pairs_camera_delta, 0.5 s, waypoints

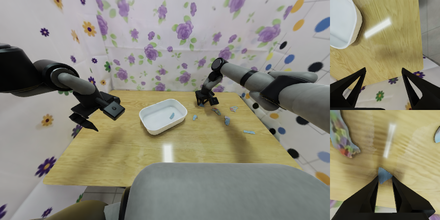R 249 -46 642, -1 69 72, -96 19 -20, 33. L -225 38 354, -1 70 71, -42 64 -64, 89. Base. Camera 436, 1 -70 -71

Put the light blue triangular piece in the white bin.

R: position x=-8 y=-14 z=-25 rotation rx=-1.4 ry=-0.2 rz=+0.7 grip=-33 | L: position x=+0 y=+0 z=+0 rotation rx=+0.0 ry=+0.1 rz=+0.0 | base forward=+0 left=+0 turn_left=+0.0
